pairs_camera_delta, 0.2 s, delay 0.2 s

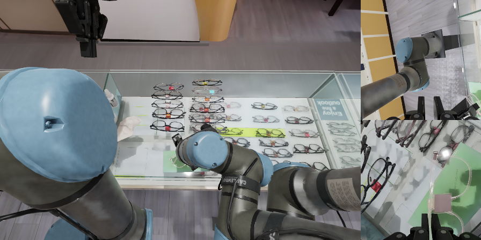R 6 117 674, -14 19 97, 54 84 -8, 7. L -203 -152 412, -5 96 29, 17 -28 95, 14. Camera 743, -1 -45 -90

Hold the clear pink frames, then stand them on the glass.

R: position x=+0 y=-12 z=-9 rotation rx=-0.8 ry=-1.7 rz=-2.6 grip=-7 | L: position x=+3 y=-2 z=-1 rotation rx=-1.5 ry=-1.6 rz=-2.0 grip=+1
